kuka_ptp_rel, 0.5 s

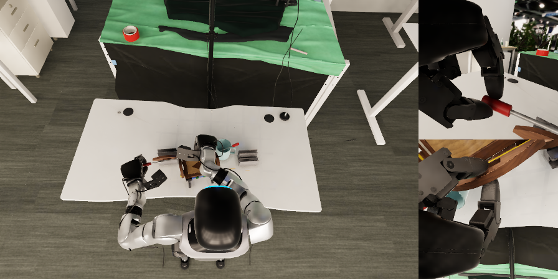R joints -54 5 45 26 -47 60 23, 360 61 152, 0 23 -97, 98 19 4, 10, tips 5 75 128, 3 93 124, -44 44 62. L joints 6 50 -8 1 21 16 27, 309 298 126, 53 -3 -85, -83 -19 -52, 11, tips 18 -72 127, 17 -86 129, -33 -36 59. Camera -133 37 1129, 50 -3 -87, -1 -100 2

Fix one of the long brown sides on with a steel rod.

R: PTP_REL {A1 0.81, A2 -0.74, A3 -0.82, A4 -1.30, A5 0.36, A6 -0.32, A7 0.03}
R: GRIP(0.0)
L: PTP_REL {A1 -0.30, A2 -0.01, A3 -0.28, A4 0.74, A5 0.05, A6 -0.87, A7 0.09}
L: GRIP(0.0)
